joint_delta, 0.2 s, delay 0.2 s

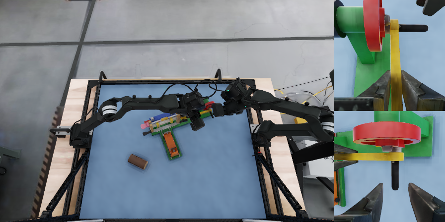R joints -36 59 35 -36 -14 42, 110 -233 112, 8 54 -84, 29 -81 -50, 27. L joints 9 140 120 -35 -6 -8, 116 -140 96, 19 -57 -80, -94 -33 1, 10. Camera -301 10 1031, 42 1 -91, 0 -100 -1

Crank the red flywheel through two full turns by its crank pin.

R512519485537506511494 L502497500497500502517
